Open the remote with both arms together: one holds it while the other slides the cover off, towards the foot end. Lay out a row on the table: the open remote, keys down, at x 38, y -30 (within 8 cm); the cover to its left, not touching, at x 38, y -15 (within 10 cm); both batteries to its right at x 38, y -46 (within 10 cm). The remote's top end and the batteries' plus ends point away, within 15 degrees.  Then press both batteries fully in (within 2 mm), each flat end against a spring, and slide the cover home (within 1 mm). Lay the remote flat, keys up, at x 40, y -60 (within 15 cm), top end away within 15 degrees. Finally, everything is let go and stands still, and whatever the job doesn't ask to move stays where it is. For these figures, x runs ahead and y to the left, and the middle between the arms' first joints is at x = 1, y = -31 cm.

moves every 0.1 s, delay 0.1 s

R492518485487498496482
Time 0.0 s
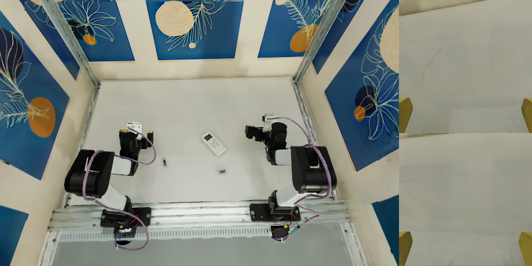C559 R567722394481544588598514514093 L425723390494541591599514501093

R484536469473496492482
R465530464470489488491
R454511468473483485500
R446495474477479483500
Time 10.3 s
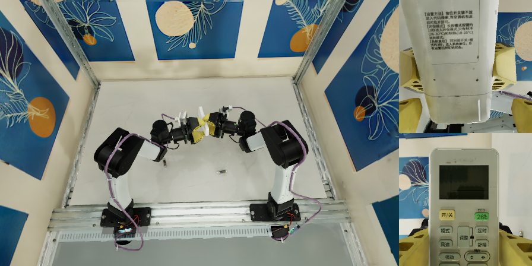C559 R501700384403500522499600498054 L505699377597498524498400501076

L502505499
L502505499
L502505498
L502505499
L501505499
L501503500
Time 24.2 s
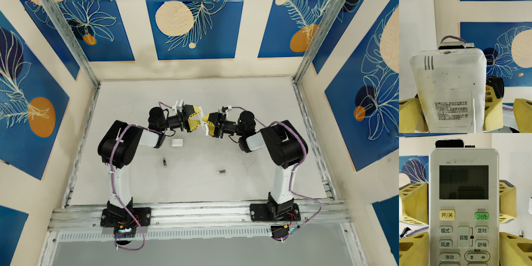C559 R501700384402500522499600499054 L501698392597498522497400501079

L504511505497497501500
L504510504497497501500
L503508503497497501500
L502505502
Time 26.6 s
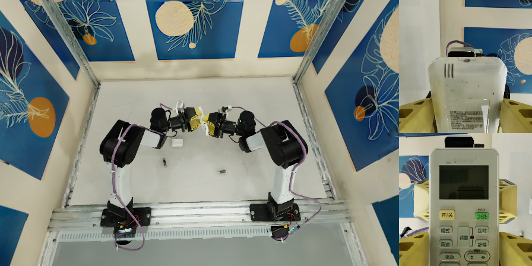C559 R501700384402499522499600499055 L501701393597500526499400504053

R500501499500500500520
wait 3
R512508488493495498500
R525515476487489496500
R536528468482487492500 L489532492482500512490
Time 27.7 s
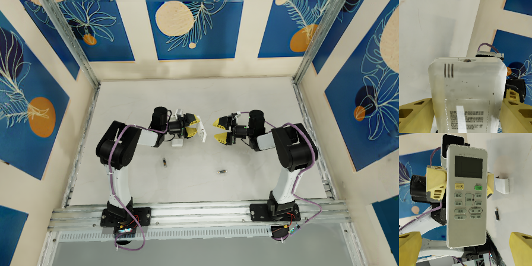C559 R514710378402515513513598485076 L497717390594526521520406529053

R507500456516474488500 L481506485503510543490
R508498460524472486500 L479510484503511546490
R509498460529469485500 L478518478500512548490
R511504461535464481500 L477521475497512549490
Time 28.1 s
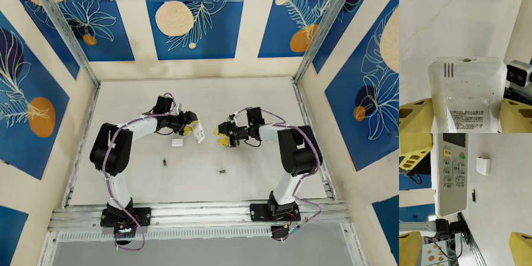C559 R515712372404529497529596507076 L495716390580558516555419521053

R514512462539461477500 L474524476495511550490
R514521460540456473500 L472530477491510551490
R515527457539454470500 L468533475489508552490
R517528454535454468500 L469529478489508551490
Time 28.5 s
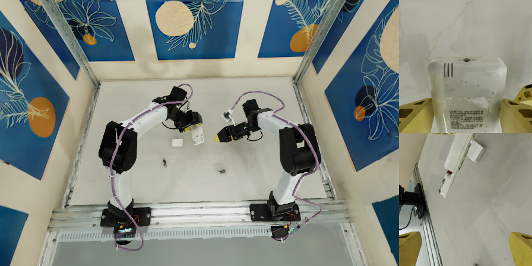C559 R517713368417554486537573558076 L494718389551585510585448511053

R520525455533456467500 L471523480491507549490
R518513463536459467500 L489522493496506539490
R517503470539461468500 L503524503501504530490
R509505463535463473500 L496533498499502523490
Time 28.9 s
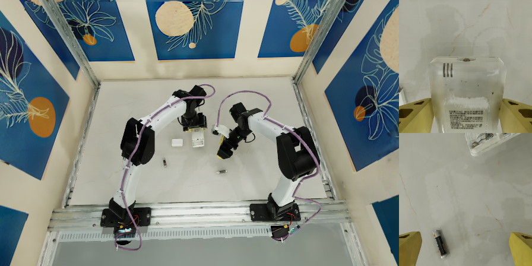C559 R519721359447583484521531593076 L497724390519598506598481503053

R503513457529464477500 L484540490496500519490
R507525459517473482500 L474534484493498516490
R512530466508482486500 L473529485494498513490
R513520481503492491500 L478521488495498511490
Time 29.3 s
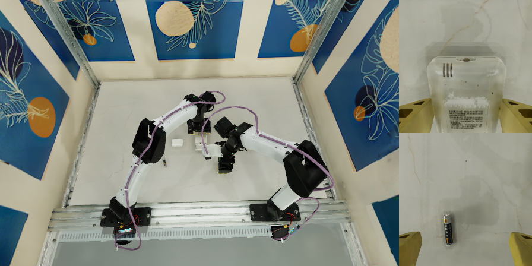C559 R518726345471595493488503599076 L499733389508600504600492499053

R510508490501497496500 L481515491496498509490
R504501493 L484509494498498508490
R504500492 L484508494498498508490
R505500490 L484508494498498508490
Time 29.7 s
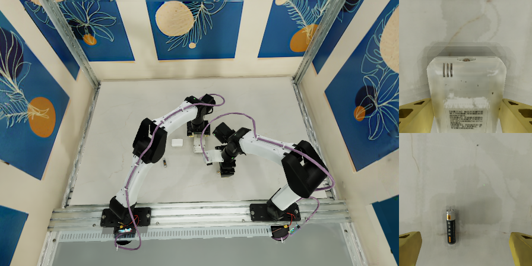C559 R520729344475597496484500599076 L498735388506600502600494500053

R506500489 L484508494498498508490
R505500490 L485507494497498507490
R503498492 L488506494497498506490
R502498494 L491504494497498504490
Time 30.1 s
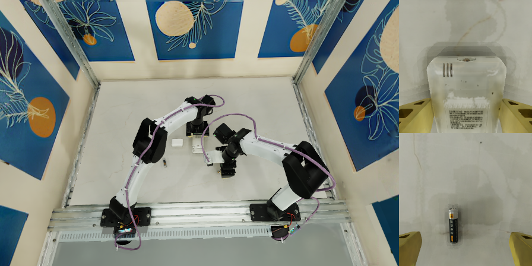C559 R521730343475597496484500599076 L496736388503600503600497500053

R502500495 L493502495498498503490
R502501495 L496501497
R502501496 L498499498
R501501497
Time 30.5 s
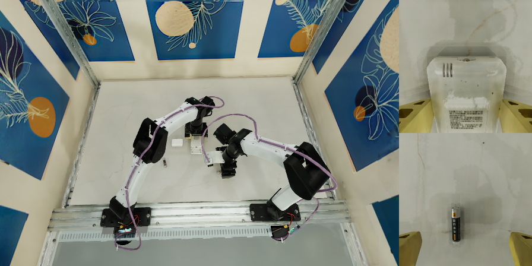C559 R521729343475597495483501599076 L494737386499600501600501501053

R500500498
hold
hold
hold
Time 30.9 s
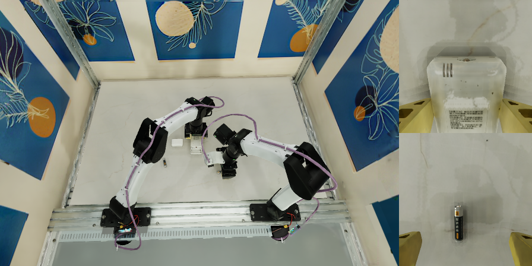C559 R521729342476597494483502599076 L494737386499600501600501502053

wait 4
R499500500500500500461 L501499501500501499524
R499500500500500500461 L501499501500501499524
R499500500500500500480 L501499501500501499521
hold
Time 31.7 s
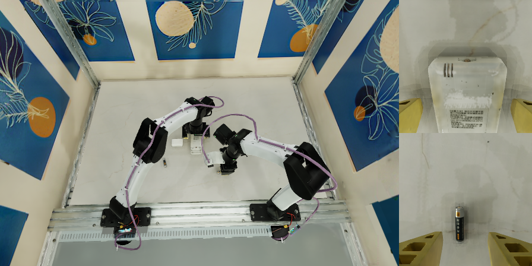C559 R521729342476597494483502599038 L494737386499600501600501502075

hold
L502499500
R499504501501500501500 L498494495498501501500
R498507501502499501500 L494489490496501503500
R499511500 L496479494497500502500
R498512500 L499469500500500500500
R498511502503499502500 L503457508507499497500
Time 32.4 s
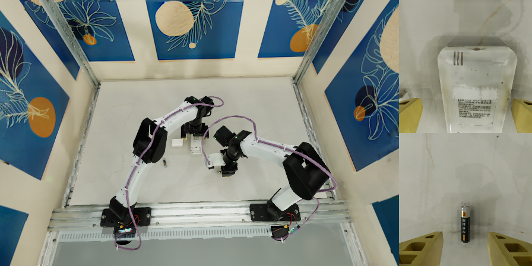C559 R522731340477597493482503598038 L492735385497600498600503502075

R497510504503499502500 L501452510511498495500
R497509505502500502500 L489457499512496496500
R497510505 L479460492513495496500
R497510503 L469472484513492498500
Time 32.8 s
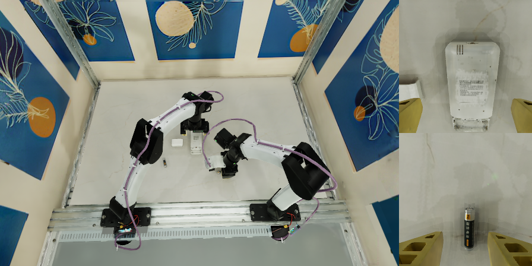C559 R522734340476597493482503598038 L491727384499600502600501502075

R498511503 L467482485514491498500
R498509503 L464490483514490499500
R498508504 L462491482515489499500
R498508504501499500500 L462489484518488497500
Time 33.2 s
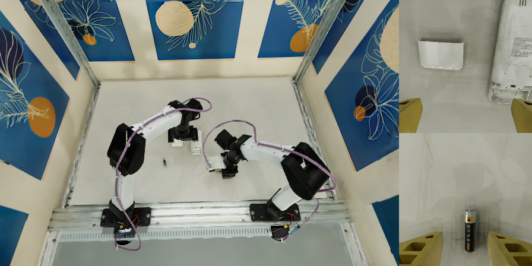C559 R523735339476597494482502598038 L477724372496600506600503509075

R498508503 L463487486520487496500
R498508503 L463495484519487496500
R498508503 L462504481517488496500
R499508502 L469515483512490498500
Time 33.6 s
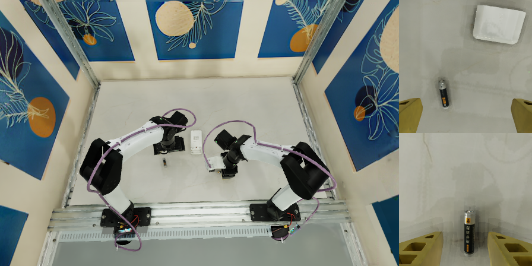C559 R522736339476597494482502598038 L463724361495599516598502519075

R499508502 L478520489508492500500
R499508502 L492511502507495500500
R499507503 L500502510508496498500
R499506502 L503495513508497498500
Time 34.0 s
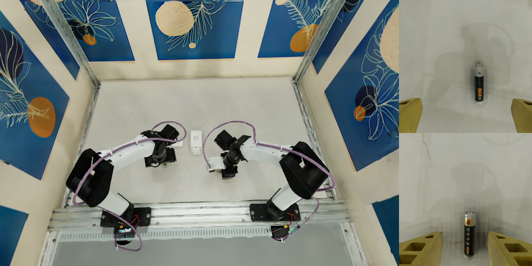C559 R522737339476597494482502598038 L454731352492598515597504524076

R499503502 L502495512507497498500
R500501502 L501496510507498499500
L500496509506498499500
L500496507505498499500
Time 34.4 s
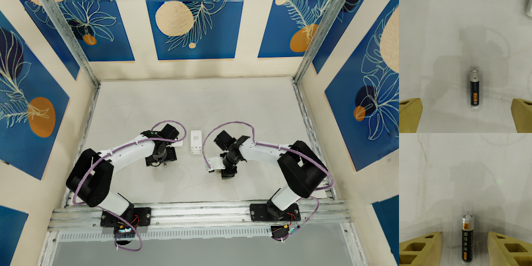C559 R522738340476597494481501598038 L455731354493598518597503525076

L500496505504499499500
L500497503
hold
hold
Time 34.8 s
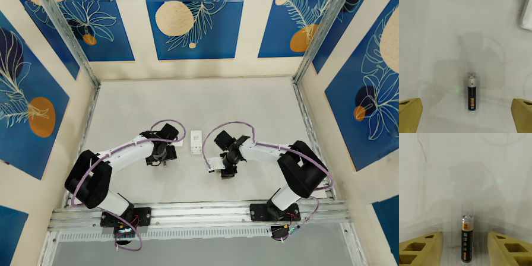C559 R522738340476597494481501598038 L455730356493597522596501526076

hold
hold
R501500500499501499495 L500501499500500500495
R501500500499501499495 L500500499500500500495
R500500501500501500490 L500500499500500500490
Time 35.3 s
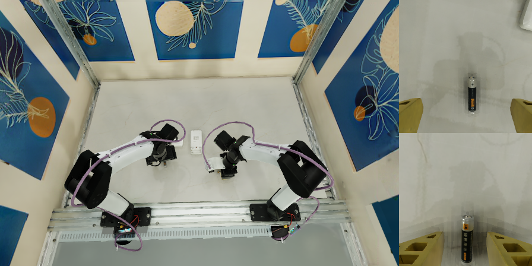C559 R522738340476597494481501598035 L455730356493597522596501526073

R500499501500501500490 L500499500500500500490
R500499501500501500490 L500500500500500500490
R500499501500501500490 L500500500500500500490
R500499501500501500490 L500500500500500500490
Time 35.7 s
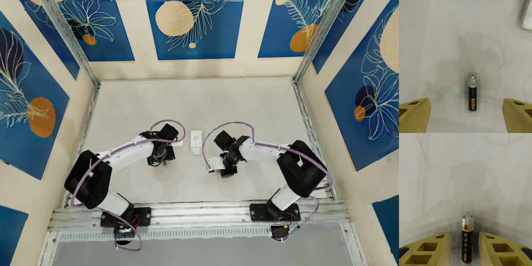C559 R522738340476597494481502598021 L455730356493597522596501526059

R499499501500500500490 L500500500500500500490
R500499501500500500492 L500500500500500500490
R500499501500500500494 L500500500500500500490
R500499501500500500495 L500500500500500500492
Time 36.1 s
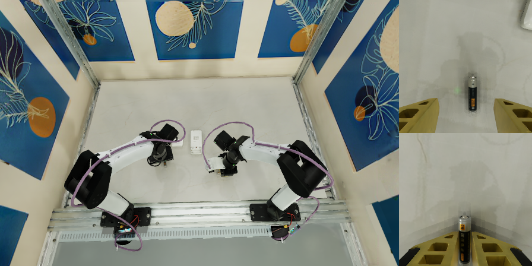C559 R522738340476597494481502598010 L455730356493597522596501526044

R499499501500500500495
R499499501500500500495
R499499501500500500505
hold
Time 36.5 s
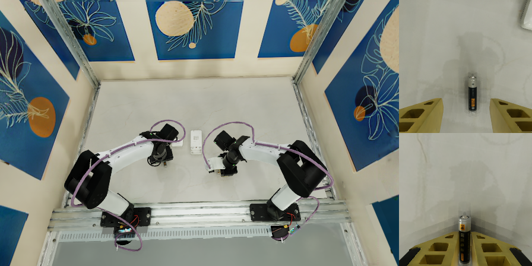C559 R522738340476597494481502598009 L455730356493597522596501526039

hold
R504488497499500498500 L503504501
R509477493497500496500 L506507502501500499500
R505466508502509498500 L507511501
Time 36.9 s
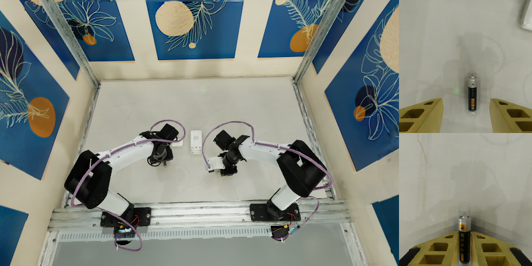C559 R522737340477597493481503598009 L455730356493597523596500527039

R500458524507517501500 L506515499
R504467537508535502500 L505516499
R511480543505551501500 L505516499
R518492544502561499500 L504517499
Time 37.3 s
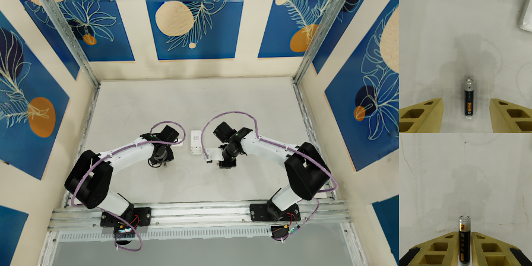C559 R522727347476597501499499600009 L455732356495597524596498528039

R516494546503566499500 L504517497
R514494549503568500500 L503516497498501502500
R514497550504569500500 L503514497497501502500
R511496553505570501500 L502512498498501502500
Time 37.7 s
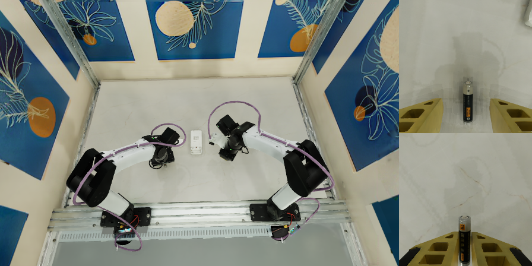C559 R526726358483598512557499582009 L456735356494597524596498528039

R508495556507570503500 L502511497
R501499557508565507500 L502511497
R498505556508561509500 L501511497498501502500
R501519537506543506500 L501510497497501502500
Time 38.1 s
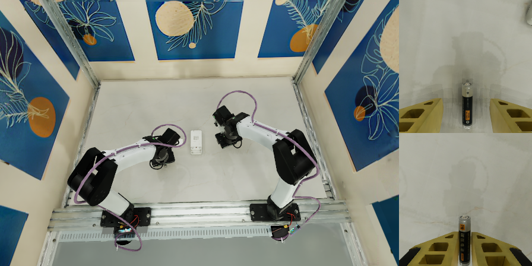C559 R527727373493597522595499533009 L456736356494597524596499528039

R504529520504527503500 L501510497497501502500
R507527506503515500500 L501510497497501502500
R509524501501509498500 L501509497497501502500
R508516502502506498500 L501509497498501502500
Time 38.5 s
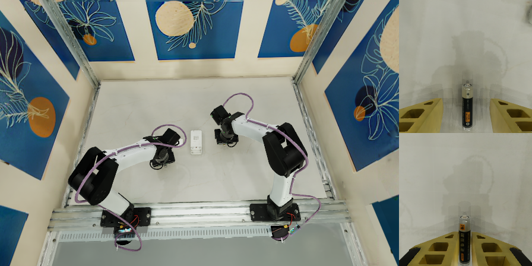C559 R527734378496597523600502507009 L456737356494597524596499528039

R506510504503504498500 L501507497
R506507504503504499500 L501503499
R506506504503503498500
R507506503503503498500
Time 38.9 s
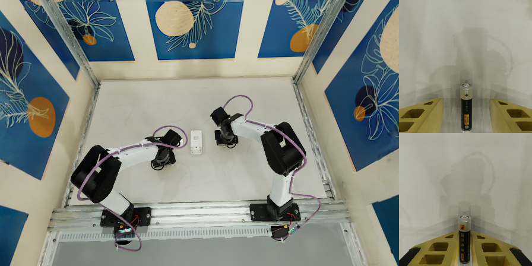C559 R527736378497597522600502505009 L456738355493597523596501527039

R507506503503503498500
R506505502502502498500
R504502503
R502500503
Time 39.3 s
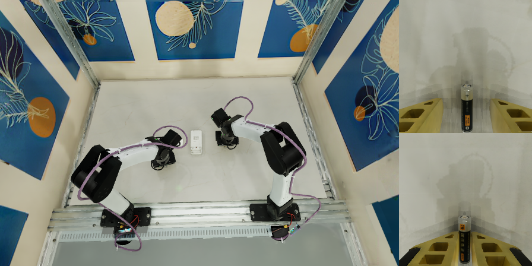C559 R528737378499597524600501503009 L456738355493597523596501527039

hold
hold
hold
hold
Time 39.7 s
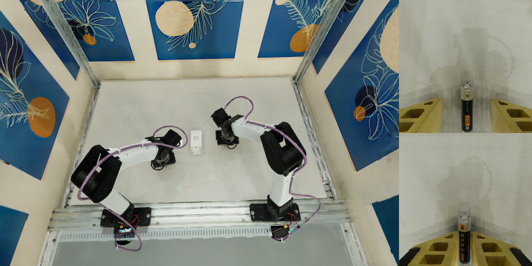C559 R529737379499597525600500502009 L456738355493597523596501527039

hold
R500501499500500500519 L500501499499500500495
R500501499500500500519 L500500499499500500495
R500500499500500500512 L500500499499500500490
L501499500500500499490
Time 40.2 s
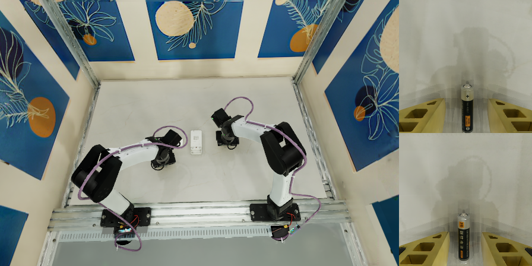C559 R529737379499597525600500502027 L456739355492597522596501527033

L501499500500500499490
L501499500500500499490
L501500500500500499490
L501499500500500499490
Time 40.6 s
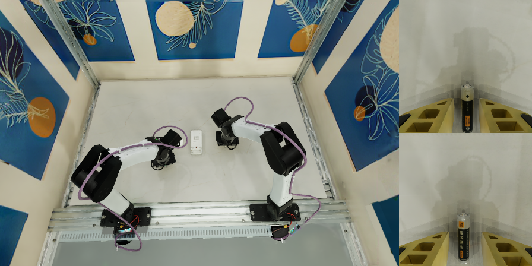C559 R529737379499597525600500502027 L456739355492597522596501527018

L500500500500500499492
L500500500500500500494
L501500499500500500495
L501500499500501500495
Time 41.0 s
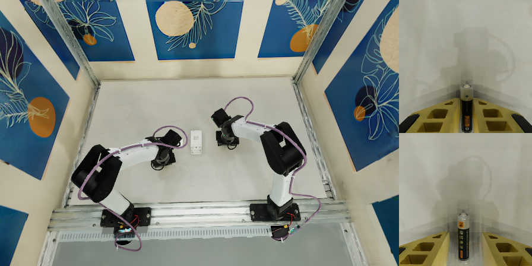C559 R529737379499597525600500502027 L456739355492597522596501527009

L500500500500500500495
R502495496498500499500 L495488494497500502505
R506491491495500497500 L491477488494500504500
R503480493496500499500 L506464498497501502500
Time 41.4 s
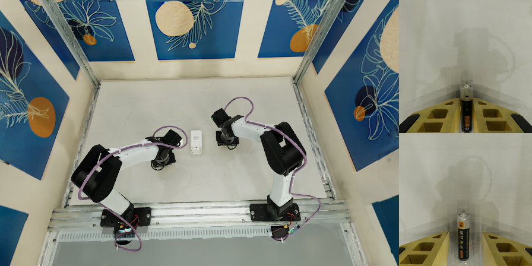C559 R529738379500597524600500502027 L456738354492597521596502527009

R499469497498500501500 L523454512502503498500
R510458500501497503500 L544463522503505498500
R523451498503495505500 L554478522500507500500
R543445499505491506500 L558494520496507503500
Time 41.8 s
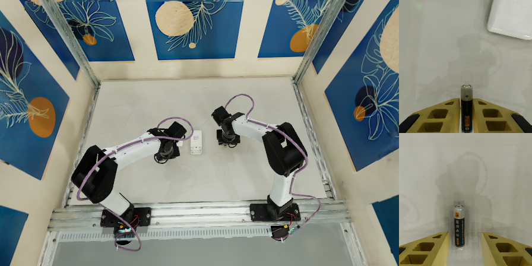C559 R531732378501597523600499502027 L465727359495597524597499523009

R554447498507487506500 L557500519495507504500
R562467489503484503500 L556497520497506504500
R564484482501482500500 L557494521498506503500
R551491483499482499500 L553495519498506503500
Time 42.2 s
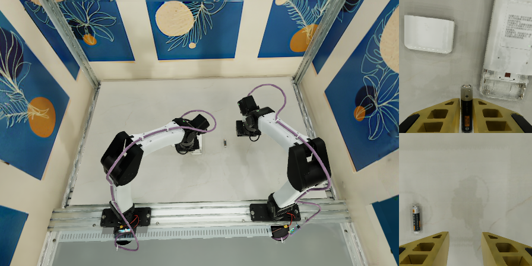C559 R552717381497594533600502503027 L486727368496597523599501514009

R538490487500483499500 L548497517497506504500
R515488494502485501500 L543499516497506504500
R501490494502487502500 L542499516498506503500
R493494493500490503500 L546503519501506499500
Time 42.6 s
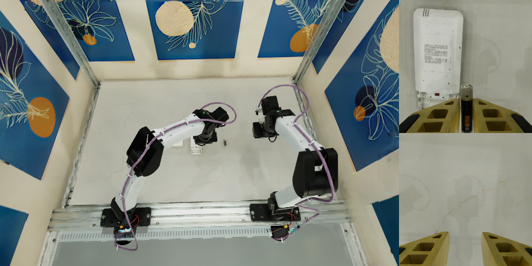C559 R567716379498595532599498511027 L505726377498597524600500508009

R492495494500492503500 L551508524504506496500
R492495494500494503500 L531523513502506499500
R492495494500494503500 L511536501498505503500
R494495495500496503500 L496535493496504506500
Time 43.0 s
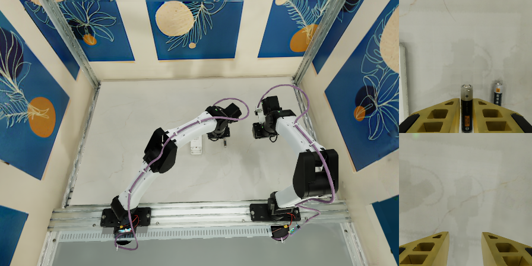C559 R566716378496595532599498516027 L518728383503596527600496505009

R496497496500497502500 L495531494496503505500
R498499498 L499522496498503503500
L501515498499503502500
L503511499
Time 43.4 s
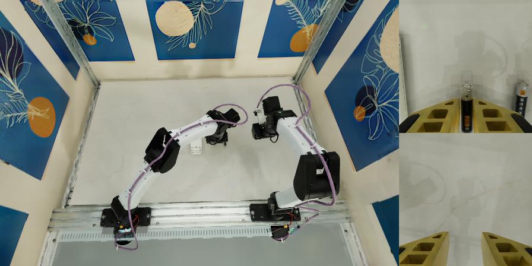C559 R565715377493595532598501519027 L516735381499597524600500504009

L503509500
L503509499
L502509499
L502508499
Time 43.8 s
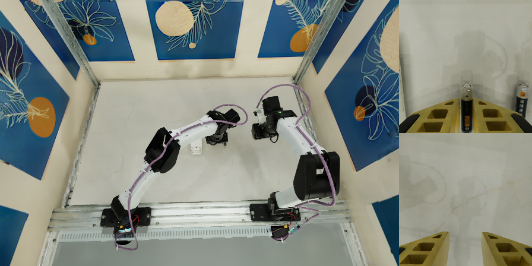C559 R565715377493595532598501520027 L516736381499597524600500504009

L502506499
L501502500
hold
L501498501
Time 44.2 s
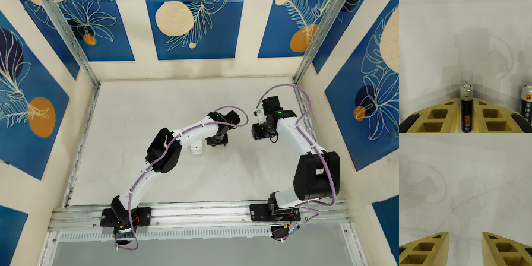C559 R565715377493595532598501520027 L517738381498597523600502501009

L501498501
L500498501
L500498501
L501498501
L500498501
L501498501
L501498501
L501498501500499499519
L501498501500499499519
L500499501500499499512
